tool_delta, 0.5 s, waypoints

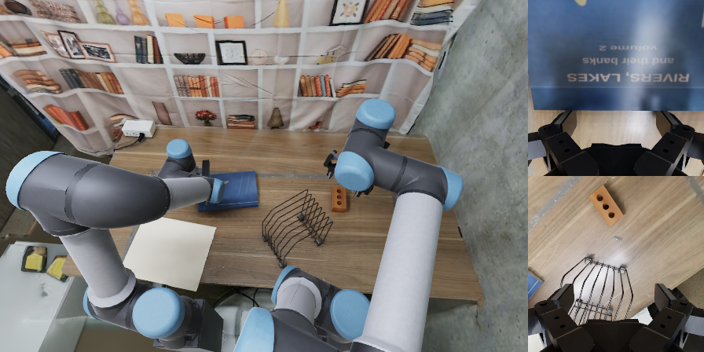R 227 707 441, -1 100 2, 73 2 -68, 85. L -289 1008 594, 0 100 1, 10 1 -100, 85. Camera 1023, -1 83 56, 100 1 0

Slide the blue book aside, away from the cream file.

R500500500 L592502499500500500500
